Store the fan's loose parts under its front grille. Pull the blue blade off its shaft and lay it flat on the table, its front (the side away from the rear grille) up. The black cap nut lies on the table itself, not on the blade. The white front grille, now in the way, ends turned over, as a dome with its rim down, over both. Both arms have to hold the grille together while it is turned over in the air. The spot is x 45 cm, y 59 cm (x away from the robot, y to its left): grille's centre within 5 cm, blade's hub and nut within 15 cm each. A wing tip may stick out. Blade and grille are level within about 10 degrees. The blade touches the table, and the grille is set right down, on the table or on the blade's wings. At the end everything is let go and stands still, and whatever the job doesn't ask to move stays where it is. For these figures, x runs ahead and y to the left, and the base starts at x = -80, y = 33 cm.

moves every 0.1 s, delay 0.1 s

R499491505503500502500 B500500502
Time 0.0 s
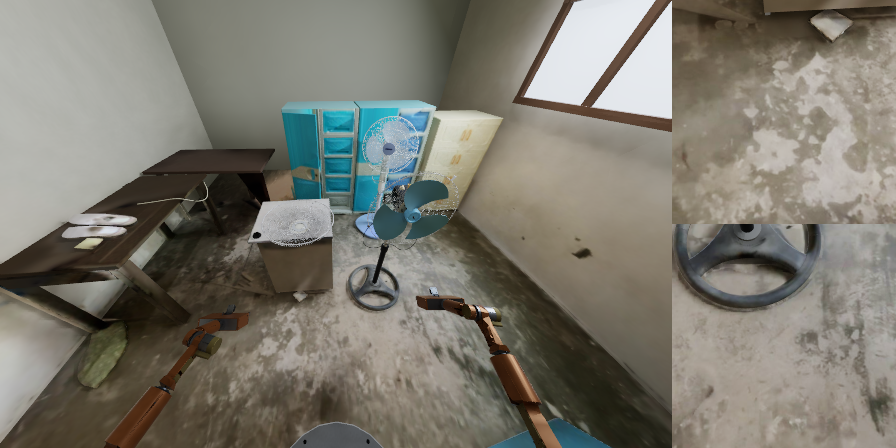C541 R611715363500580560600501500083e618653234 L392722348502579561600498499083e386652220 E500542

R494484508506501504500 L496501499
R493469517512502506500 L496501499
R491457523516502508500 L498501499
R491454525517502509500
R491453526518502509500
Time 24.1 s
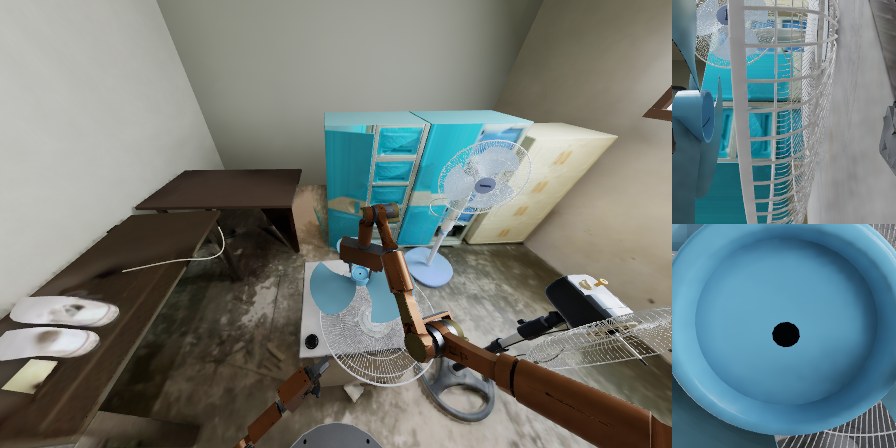C540 R522654359501600501593500463066e549619288 L494688299578500563501600500057e403638193 E500542

L513499511e496507515
L508499507e490506512
L503501503499500500460
L501500501500500500460
L500501500500500500463
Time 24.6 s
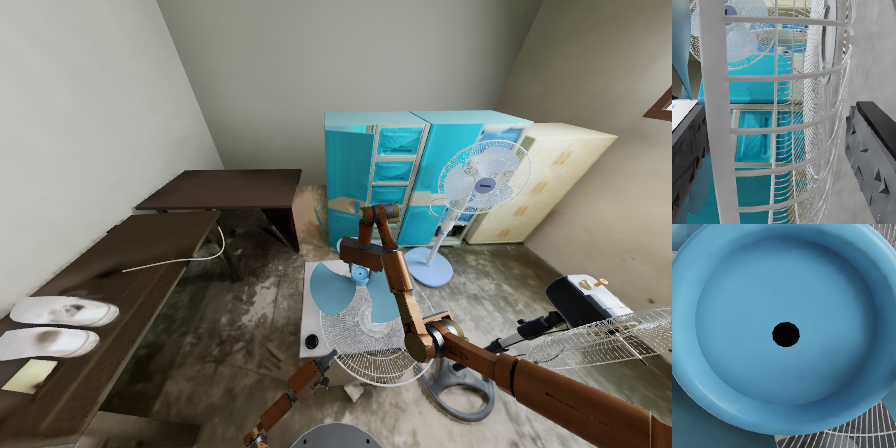C540 R522654359501600501593500463066e549619288 L498688303577500563501600500029e403641197 E500542

L500500500500500500471
L500500500500500500471
L500500500500500500471
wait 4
L500494500
L500487500
Re513505507 L494479501
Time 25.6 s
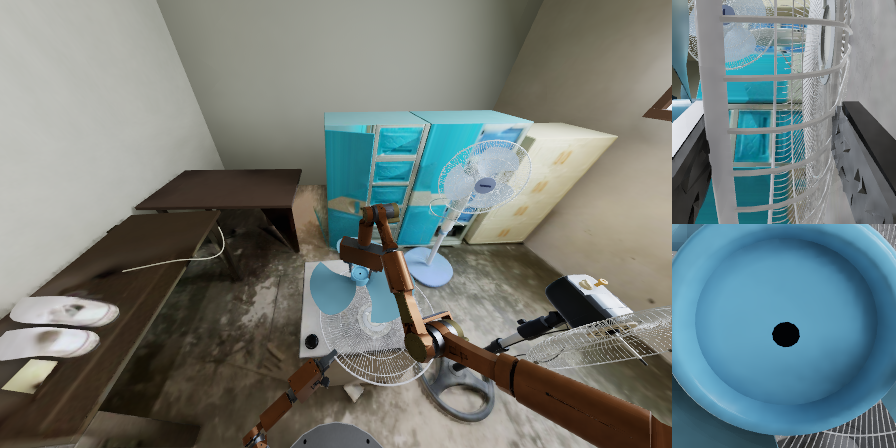C540 R522654359501600501593500463066e550619289 L497687303577501564499600499029e400641197 E500542

Re517506510 L489472503e473499496
R502500501 L474476508e459501503
L461482512500502500490
L449488517
Re514504508 L441491519501502500490
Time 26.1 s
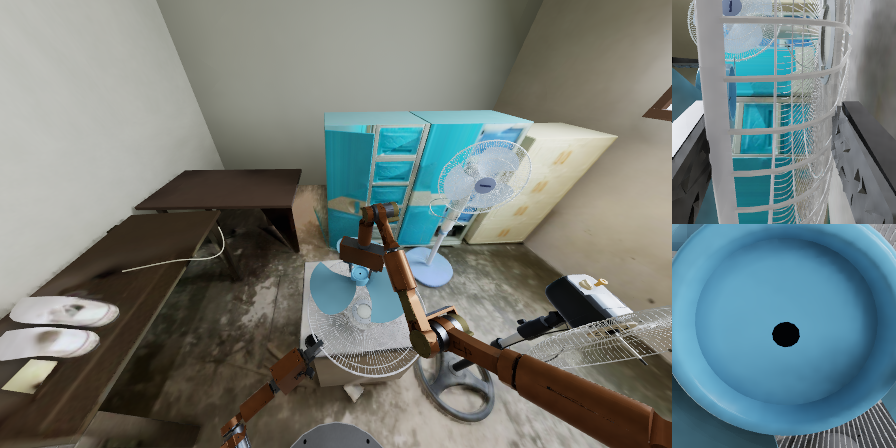C540 R522654359501600501593500463066e554620291 L481676308578502562499600499029e381640199 E500542

Re517504510 L440491519
R502501501 L440491520501502501490
L441491520
L441490520501502500490
Re510502506 L440490520
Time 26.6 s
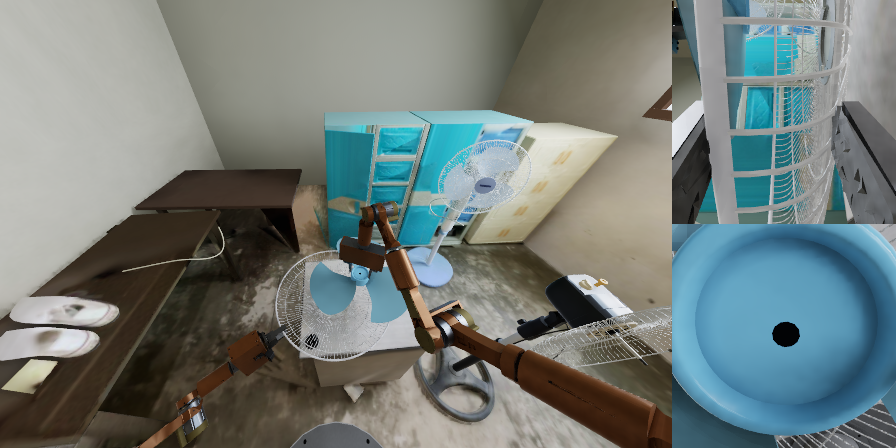C540 R522654359500600501593500463066e558621293 L452672318580502560499600499029e356636206 E500542

Re512502508 L440490520501502500490
R502500501 L441491520500502500490
L441491520500502500490
L440491520501502500490
L440490520501502500490
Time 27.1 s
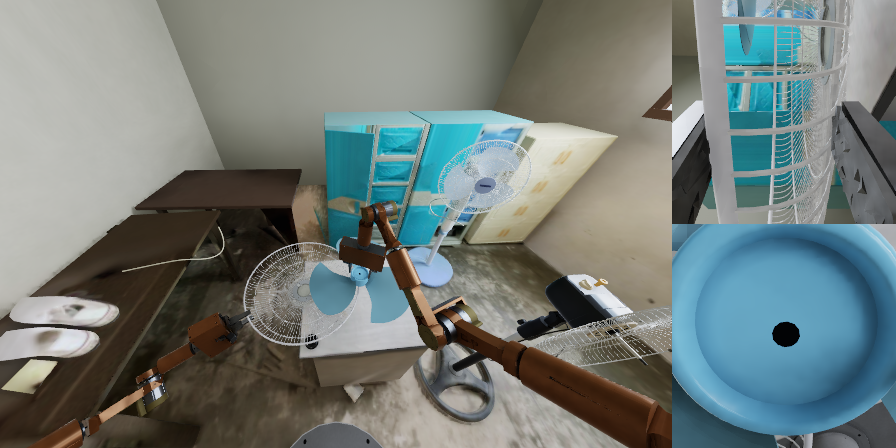C540 R521654359500600501593500463066e561621295 L416667330582501557499600499029e333626218 E500542

Re508501505 L440490521500502500490
Re509501506 L441490521500502500490
L441490521e482486521
L441490521501502500490e485488522
L442490520
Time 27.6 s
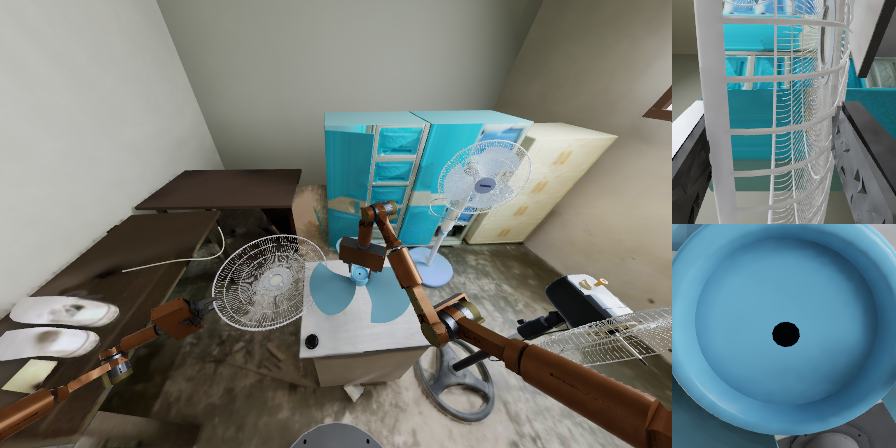C540 R521654359500600501593500463066e563622296 L384664341584502554499600498029e320617229 E500542

L444490520501502500490
R500510500 L459492515
R501519500e510507498 L476493510
R502534499e513511494 L490496505500501500476
R502546500 L498498502
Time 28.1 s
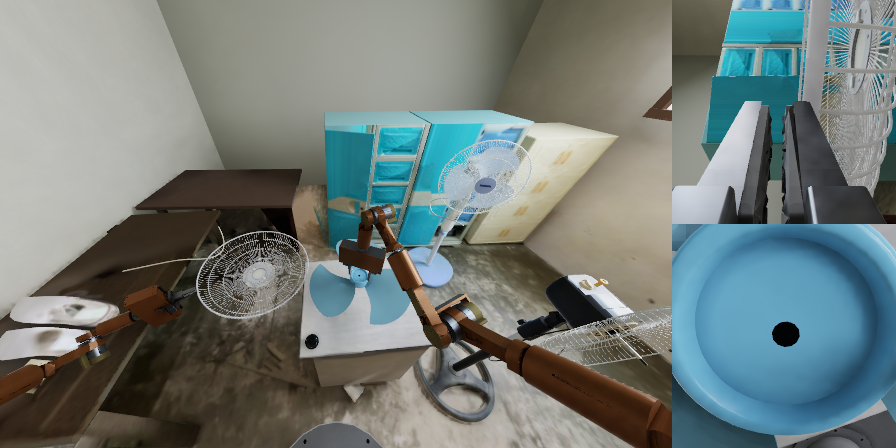C540 R521661359500600502593501463066e565623296 L365659348585500552500600500000e316613238 E500542

R502551499499501500490
R500500500500500500490
R500500500
R499512503
R502508497
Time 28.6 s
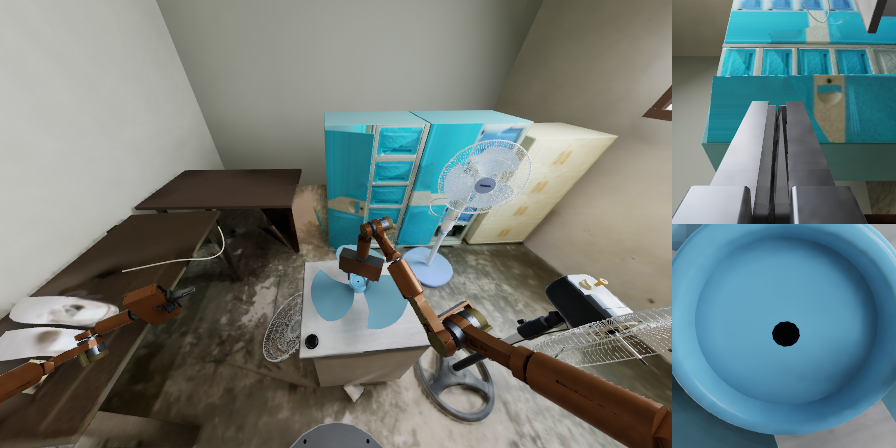C540 R522673359501600501593499463066e567627293 L365659348585500552500600500000e316613239 E500542

hold
hold
hold
hold
hold
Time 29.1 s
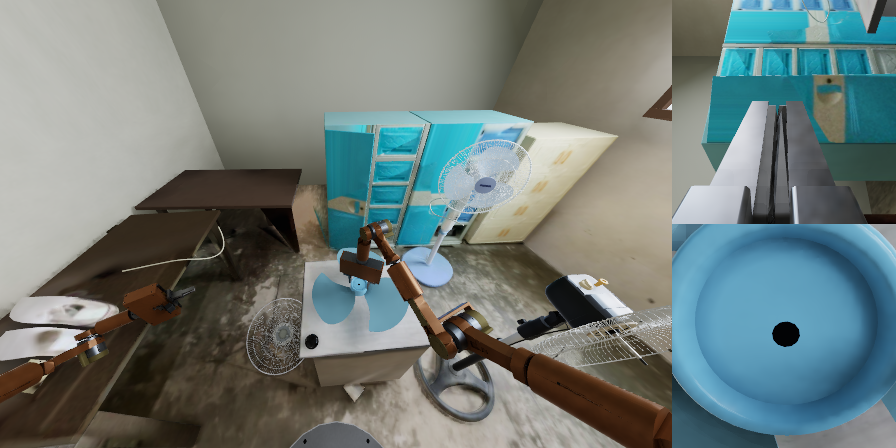C540 R522673359501600501593500463066e568627292 L365659348585500552500600500000e316613239 E500542

hold
hold
hold
hold
hold
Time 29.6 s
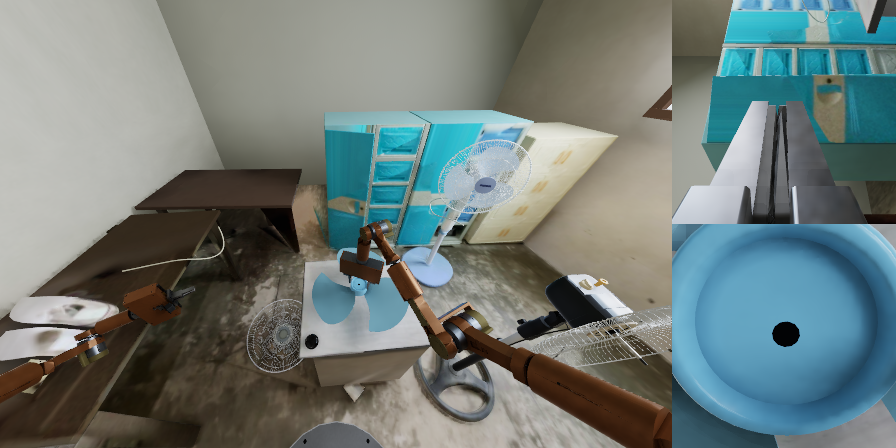C540 R522673359501600501593500463066e568627292 L365659348585500552500600500000e316613239 E500542

hold
hold
hold
hold
hold
